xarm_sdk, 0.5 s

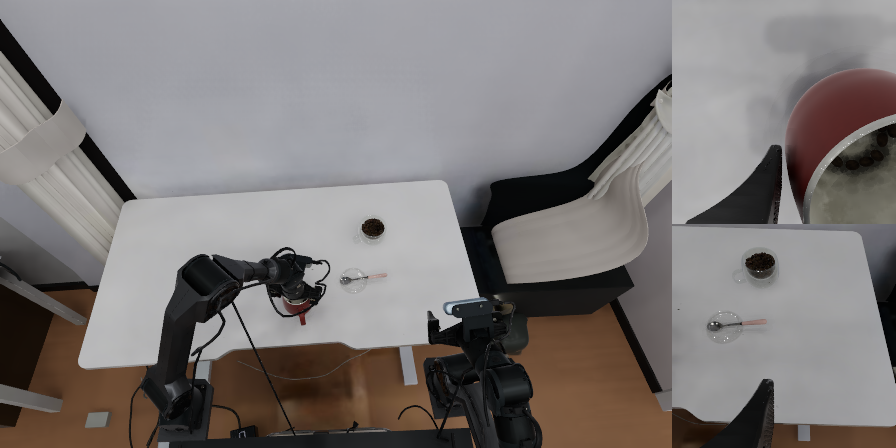R 102 -306 344, 76 3 -64, 6 -100 2, 100. L 275 54 84, 11 -2 -99, -27 -96 -1, 91. Camera -163 -49 1139, 54 -2 -84, -7 -100 -2
right.set_servo_cartesian([102.3, -306.1, 343.5, 178.3, -49.8, 4.5])
right.set_gripper_position(850)
left.set_servo_cartesian([275.2, 54.2, 84.0, -179.4, -6.5, -15.7])
left.set_gripper_position(777)

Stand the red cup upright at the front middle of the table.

left.set_servo_cartesian([275.9, 50.1, 61.6, -179.8, -6.8, -15.7])
left.set_gripper_position(432)
